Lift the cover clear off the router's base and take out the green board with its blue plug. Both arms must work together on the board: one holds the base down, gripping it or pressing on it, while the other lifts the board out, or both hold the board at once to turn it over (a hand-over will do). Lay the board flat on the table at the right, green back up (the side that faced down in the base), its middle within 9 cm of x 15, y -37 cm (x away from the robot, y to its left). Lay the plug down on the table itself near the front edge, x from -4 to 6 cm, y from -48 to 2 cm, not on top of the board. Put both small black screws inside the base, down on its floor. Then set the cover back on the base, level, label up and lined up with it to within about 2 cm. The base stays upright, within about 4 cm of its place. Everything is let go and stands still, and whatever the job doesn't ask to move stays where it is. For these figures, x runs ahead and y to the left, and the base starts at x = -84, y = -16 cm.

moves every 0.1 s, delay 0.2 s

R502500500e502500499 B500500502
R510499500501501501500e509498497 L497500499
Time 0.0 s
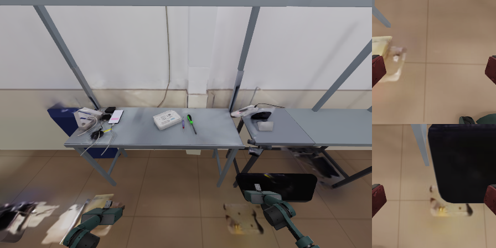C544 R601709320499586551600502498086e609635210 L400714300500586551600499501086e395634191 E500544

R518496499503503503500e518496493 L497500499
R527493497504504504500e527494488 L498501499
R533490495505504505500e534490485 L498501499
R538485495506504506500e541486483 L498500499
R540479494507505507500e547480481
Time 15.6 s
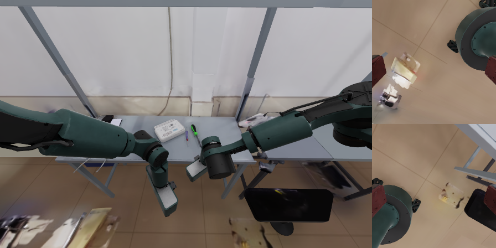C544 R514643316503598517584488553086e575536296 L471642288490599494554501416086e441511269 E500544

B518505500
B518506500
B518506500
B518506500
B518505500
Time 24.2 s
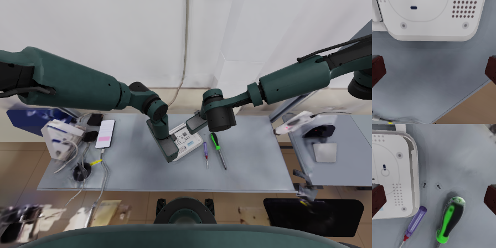C563 R520636314503598517584488554086e582529294 L478635285490599494555501416086e447503267 E500564

hold
R500505501499499499460 L498505500499501500462
R501510502498499498460 L495511500499501500462
R502512503497500498460 L495513500500500500477e511506496
R501512503497500498470 L496513500500499500494e514506492
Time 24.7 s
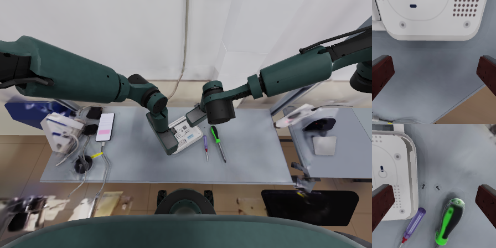C566 R521637315504599517583488554053e581530294 L477636286491599494555500416054e448503267 E500566

R501513502498500498484 L495513500
R502513502498500499495 L495513499
R501509502 L496510499
R500509500e494503499 L498510500e514506492
R499511500e493504499 L500512500e518508489
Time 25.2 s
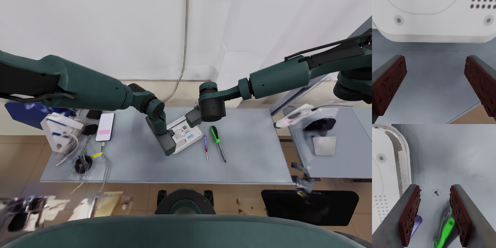C566 R522643316506599513583488555025e580535295 L475642286491599494555500417049e452507267 E500566

R499511500 L500511500
R499509500 L500508500
R497505498 L502505501
R495503497 L505503503e511505493
R495501497 L505502503e512504491
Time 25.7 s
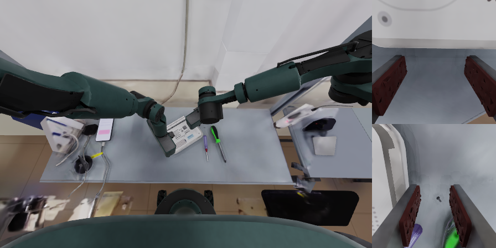C566 R521647315506599512583488555024e578537294 L475647286490599494555500416049e457511265 E500566

R495500497 L504500503
R496500497 L503500503
R497500498 L502500502
R498498499 L501498502
R498495499 L501495502e504497493
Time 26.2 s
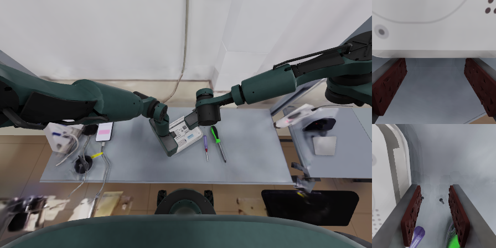C566 R520648315507599513583486554023e577537294 L476648286489599493555500416049e460511262 E500566

R498485499 L501485502e504489488
R498476499 L501476502
R498485499 L501484502
R498497499 L501496502
R497500499 L501500502
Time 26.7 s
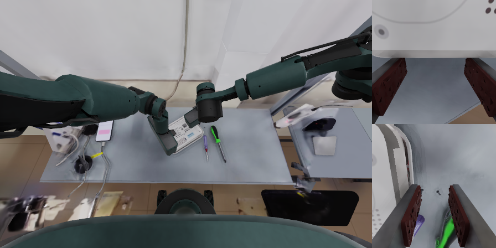C566 R521641315508599513583486554023e577534294 L476641286489599493554500416049e460508259 E500566

R498500499 L502500502
R498500499
R498500499
R498500499
R497500499
R494500494 L497499497
R491500489 L494499491
R490500487 L494500490
R490500488 L494500491
R490500488 L493499491
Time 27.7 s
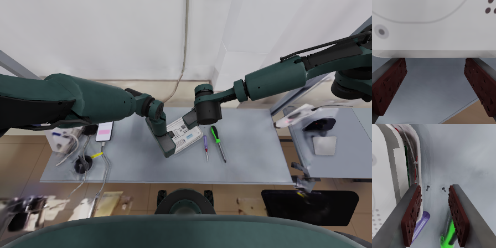C566 R518641312508599513583486554023e576533293 L474641283489599493555500416049e459506258 E500566

R490500487 L493499491
R492500489 L495500493
R492500490 L495500493
R490499489 L494499491
R490500488 L493499490e500495494
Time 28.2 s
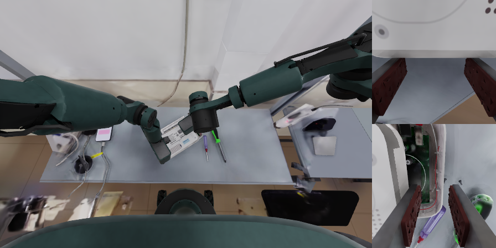C566 R514641306508599513583486554023e572533292 L470641277489599493554500416049e458503257 E500566

R490500487 L494500491e500496495
R490500487 L494500491
R490500488 L493500490
R492500490 L495500493
R492500489 L495499493
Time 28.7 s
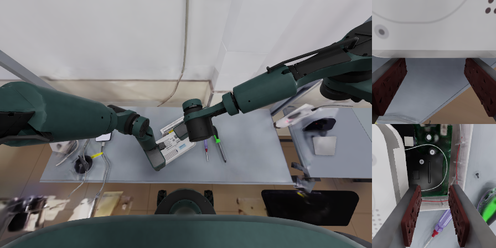C566 R510641300508599513583486554023e567532290 L465641270489599493555500416049e457500256 E500566

R490500488 L493499491
R490500488 L493500491
R491500488 L494500491
R490500487 L494500490
R490500487 L493500490
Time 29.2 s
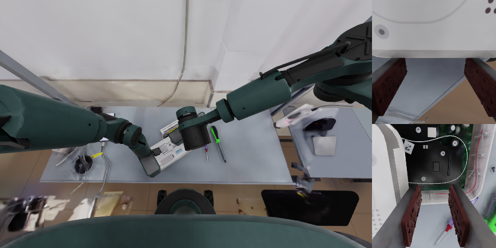C566 R506641294508599513583486555023e563532289 L461641265489599493555500416049e455498256 E500566

R492500489 L495499493
R492500490 L495499493
R490500488 L494500491
R490500487 L493500490
R490500487 L493500491
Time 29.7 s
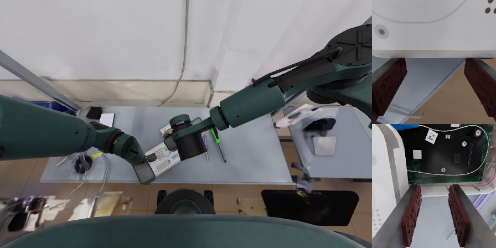C566 R502641289508599513583486555023e560533287 L458641260489599493555500416049e453497256 E500566

R490500487 L494500491
R490500488 L493500490
R492499490 L495500492
R492499489 L495500492
R491500488 L494500491
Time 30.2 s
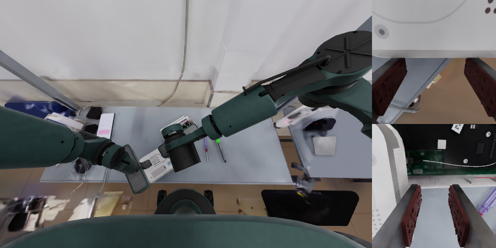C566 R498641283508599513583486555023e555533285 L454641254489599493555500416049e452496257 E500566

R490500487 L493500491
R490500487 L493500490
R490500487 L494500490
R490500487 L494500490
R492500490 L495500493
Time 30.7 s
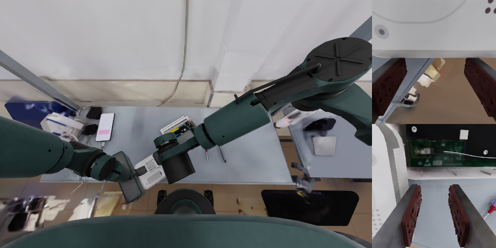C566 R494641277508599514583486555023e551534282 L450641248489599493555500416049e450496258 E500566

R492502490 L495502493
R491504488 L494504491
R493503491 L496503495
R496506495 L499507498
R496511496 L499511498
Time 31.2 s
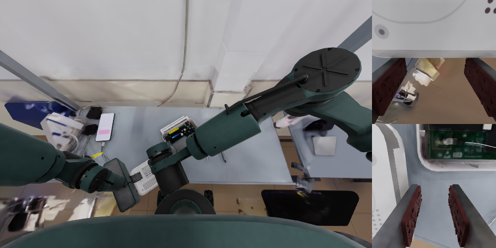C566 R491642273508599514583486555023e547535280 L446642243489599493555500417049e450498261 E500566

R496508496 L499508499
R497508497 L500509500
R498512498 L501512501
R498514498 L501514501
R498514498 L501514501
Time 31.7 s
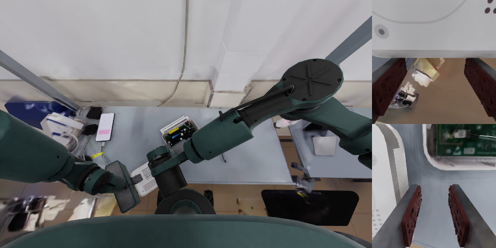C566 R490647272508599513583486554023e545539279 L446647242489599493555500416049e451504265 E500566

R498513498 L501514500
R498512499 L501512501
R498507498 L500507501
R498503498 L500504501e497506506
R499502500 L499502500
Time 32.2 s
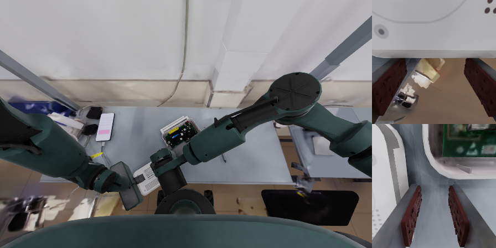C566 R490654272508599513583486554023e545543278 L446653242489599493555500416049e452511270 E500566

R501501500 L498501499
R504500502 L496500498
R506499504 L493499496
R503491503 L496491497
R500483501 L499484499
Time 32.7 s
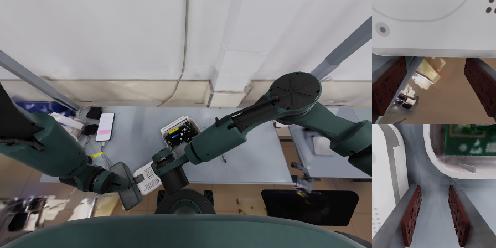C566 R491654272507599512583487555023e547542280 L445654242490599494555501416049e450511271 E500566

R502486502499497506500 L499487505500495500500
R504491506498493514500 L499491509501491500500
R505493509498493516500 L499493510501490500500
R505492508498494515500 L499493510501489500500
R505492507498493516500e536487515 L499493510501489500500
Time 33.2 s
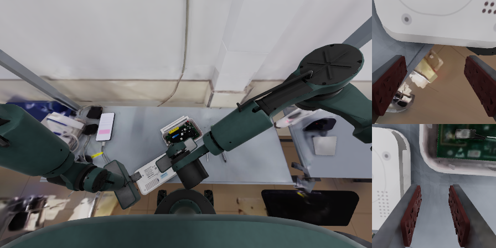C566 R492647273489599509579503561023e558535286 L444648245491599493563501422049e446505270 E500566

R505493508499493516500e540493515 L499493510501490500500
R506492508499494515500 L498493510501489500500
R506492507498494516500 L498493510501489500500
R506493507498493516500 L499492509500489500500
R506493507499493516500 L499492510500489500500
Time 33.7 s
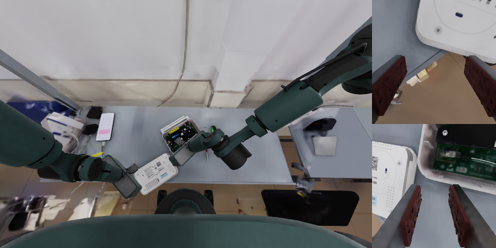C566 R494643277458591503566528570023e579534293 L443644250492599494578502437049e441501270 E500566

R504496504499497509500 L499496506501494499500
R502500502
hold
hold
hold
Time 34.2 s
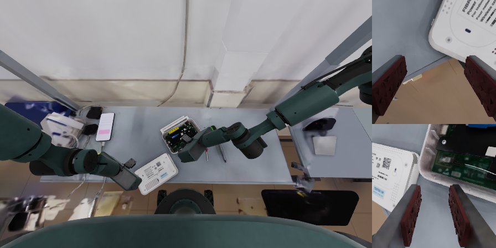C566 R496641279446584499558538572023e595541297 L443642253494600494584502446049e438498270 E500566

R497499501501499500500e498498500
R492499505503496502500e495498500
R485499510504492505500e493498500
R479498513506488506500e490497499
R476497514509485507500e486496499
R476497513510482507500e484496498
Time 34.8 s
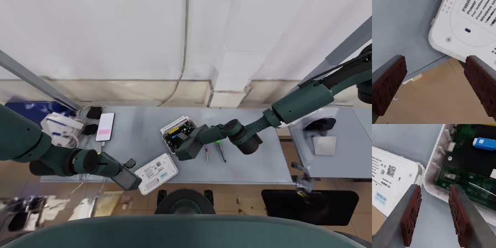C566 R488640283440580497543535583023e591540296 L443642253494600493584502446049e438498270 E500566

R478498512511479506500e483496498
R481498511512476505500e481495497
R487500509512474502500e480494496
R493502509511474500500e479494495
R500505509512473498500e480495495
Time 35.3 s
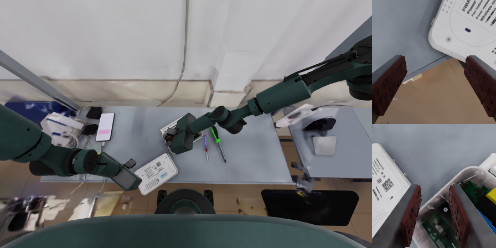C566 R479639289436575488505520598023e583538295 L443642253494600493584502446049e438498270 E500566

R507506509511475496500e482495495
R512506510510476494500e483495495
R515505511508479493500e484496495
R516503512507482493500e487496495
R515502511506486493500e489497496
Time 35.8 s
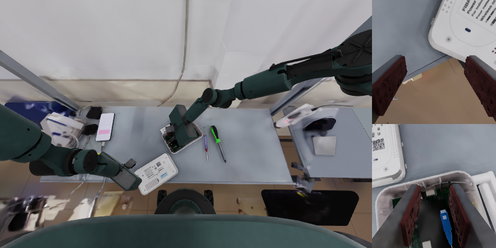C566 R484642295453585475457503590023e573535292 L443642253494600493584502446049e438498270 E500566

R512501509505490494500e492498497
R506500506502494497500e495499498
R502500502e498500499
hold
hold
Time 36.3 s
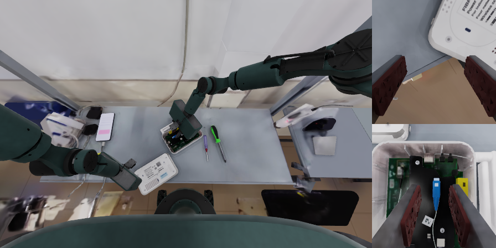C566 R489643298462589474445501584023e569535291 L443642253494600493584502446049e438498270 E500566

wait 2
R499507500500501500500e499504500
R497518499e496513500
R496519497500501500500e496515500
R498509498e499507500
hold
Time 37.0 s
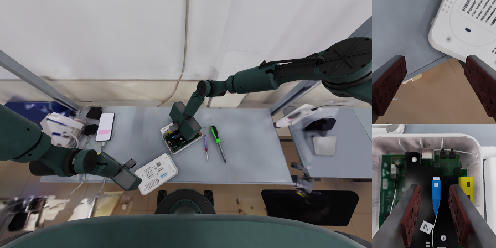C566 R488648297462589474446501584023e568538291 L443642253494600493584502446049e438498270 E500566

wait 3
R500501500
R499502500
R500503500
R500503500
R499502500
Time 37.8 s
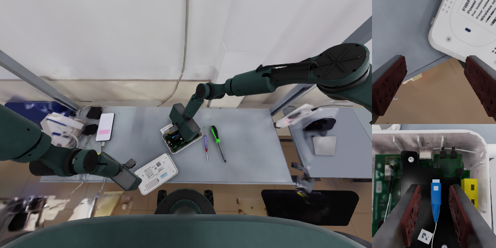C566 R487649297462589474446501584023e568540291 L443642253494600493584502446049e438498270 E500566

R500503500
R500503500
R500500500
hold
hold
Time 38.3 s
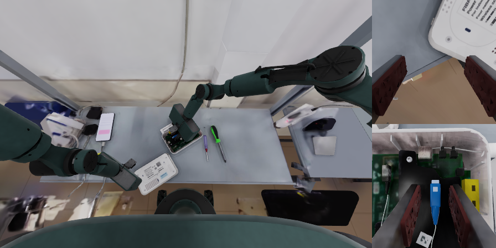C566 R487650298462589474446501584023e567540291 L443642253494600493584502446049e438498270 E500566

R500499500
R500498500
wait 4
R500500500500500500476
R500500499500500500476
R500500499500500500491
R500500500500500500493
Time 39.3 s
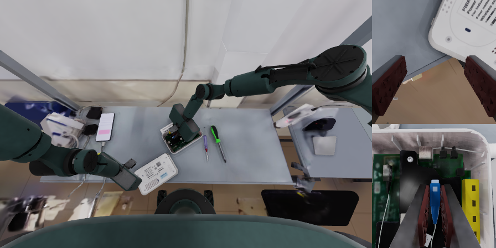C566 R487649297462589474446501584008e568539291 L443642253494600493584502446049e438498270 E500566

R500500500500500500493
R500500500500500500493
R500480500
R500460500
R513463494
R526472486
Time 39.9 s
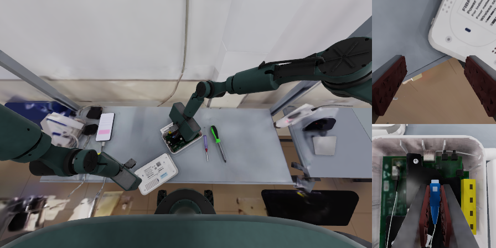C566 R488641297462589475446501584007e569534291 L443642253494600493584502446049e438498270 E500566

R517486492
R504496500
hold
hold
hold
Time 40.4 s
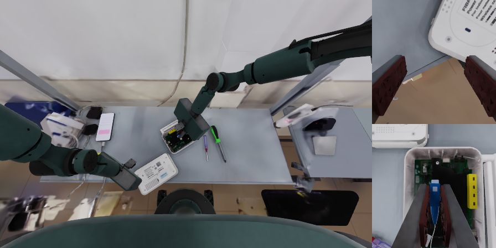C566 R494634294462589475446501584007e575524291 L443642253494600493584502446049e438498270 E500566

hold
hold
hold
hold
hold
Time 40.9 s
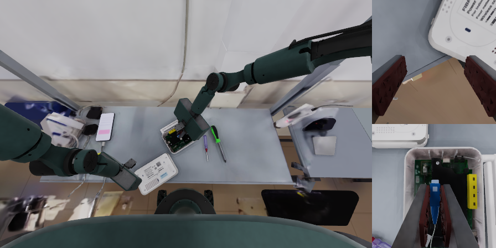C566 R494634294462589475446501584007e575524291 L443642253494600493584502446049e438498270 E500566

hold
hold
hold
hold
R501501498e500500500
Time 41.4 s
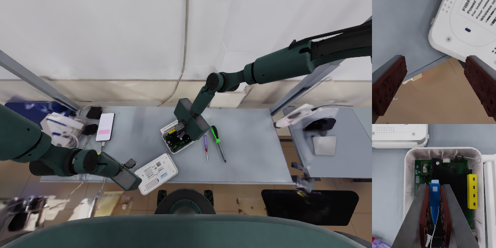C566 R494634294462589475446501584007e575524291 L443642253494600493584502446049e438498270 E500566

R505503493500497499493e501501501
R511505486500494497493e502501501
R516506481500491496493e504500501
R520507476501489496493e505501502
R524508474501487495493e506500502
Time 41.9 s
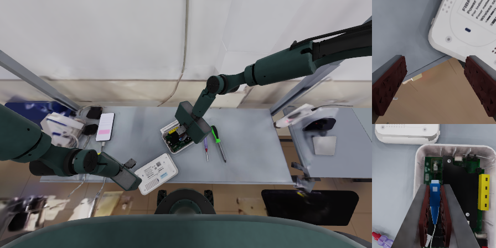C566 R499636288468590472439503579008e576524291 L443642253494600493584502446049e438498270 E500566

R527508473502484494493e506501502
R529507473503483495493e507500502
R530506474503482496493e508500502
R530505477504482496493e509500502
R528504481506481497493e509500502
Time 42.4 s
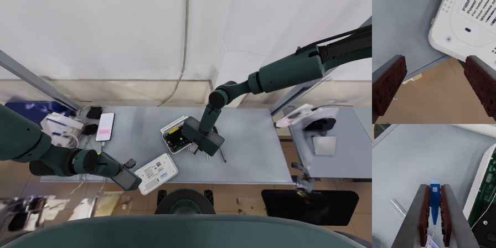C566 R514640274486594469419507558008e580524292 L443642253494600493584502446049e438498270 E500566

R526502484506481498493e509500502
R523501488506482499493e509500502
R519500492507482501493e509500502
R515499495507483502493e508500502
R511499497507485502493e507501502
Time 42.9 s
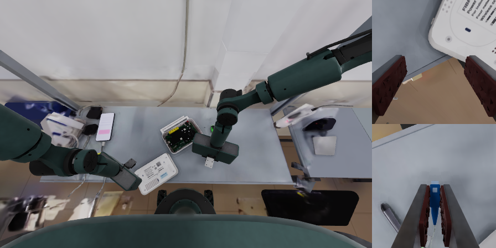C566 R527641266498597478404504526007e584524293 L443642253494600493584502446049e438498270 E500566

R507498499507487502493e506501501
R505497500506488502493e505500501
R503498501505491502493e505500501
R501498501504494502493e504500501
R500499500502496501493e502500500
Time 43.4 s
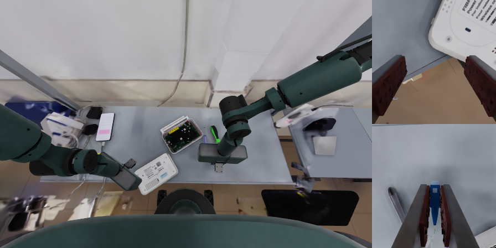C566 R532640265498599490400498502007e587524293 L443642253494600493584502446049e438498270 E500566

Re501500500
hold
hold
hold
hold
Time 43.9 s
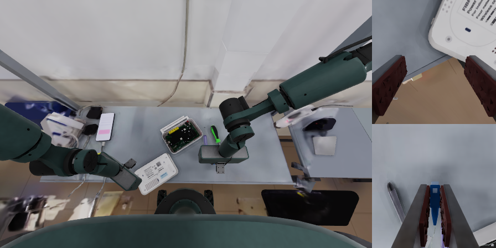C566 R532640265498600491400498500008e588524294 L443642253494600493584502446049e438498270 E500566

hold
hold
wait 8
L505501504501500499500e502501499
L518505516504499497500e501504503
L535508531508498493500e497510509
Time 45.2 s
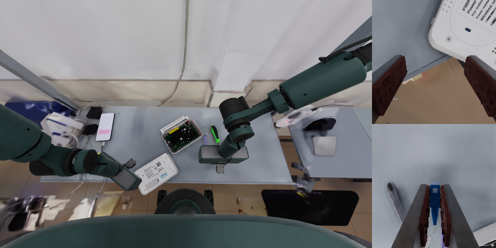C566 R532640265498600491400498500008e588524294 L444642253494600494584501446049e438499271 E500566

L550508542511494490500e493515514
L562506550512491488500e492520518
L567502556513487487500e490525520
L566497559513482487500e489530521
L559494558510477488500e488534522
